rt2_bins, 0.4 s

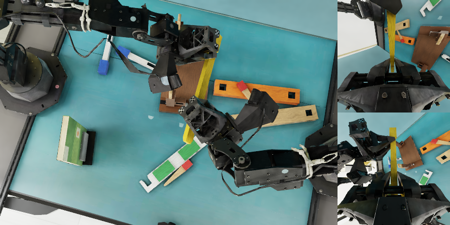R -9 -33 281, 64 48 -60, -11 -72 -69, 19. L 111 -33 266, 15 -70 -70, -9 70 -71, 12. Camera -206 -21 979, 23 6 -97, 26 -97 0

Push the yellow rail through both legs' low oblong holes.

0 128 127 128 128 128 128 255 127 128 129 127 127 128 156
